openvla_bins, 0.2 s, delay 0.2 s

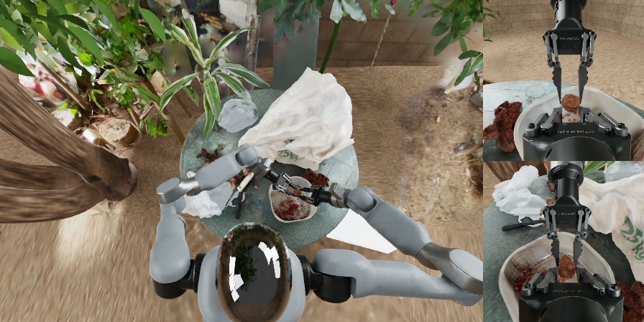R 261 145 1224, -61 -1 79, 47 -81 35, 30. L 251 147 1241, 79 56 24, -47 81 -35, 28. Camera 1313, -2 -41 -91

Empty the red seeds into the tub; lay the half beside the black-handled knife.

136 124 110 123 140 136 59 133 135 132 144 121 125 54
